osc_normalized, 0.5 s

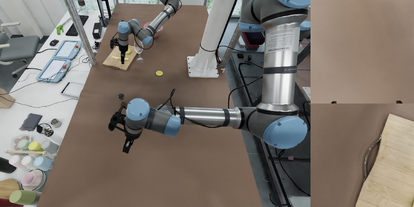R 690 49 99, 17 1 -98, 7 -100 0, 79. L 505 823 262, 21 1 -98, -25 -97 -6, 88. Camera 373 1104 1015, 2 -56 -83, -100 -4 0

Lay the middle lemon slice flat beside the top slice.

[-0.196, -0.811, -0.074, 0.000, 0.000, 0.000, -0.82, 0.000, 0.000, 0.000, 0.000, 0.000, 0.000, -1.00]
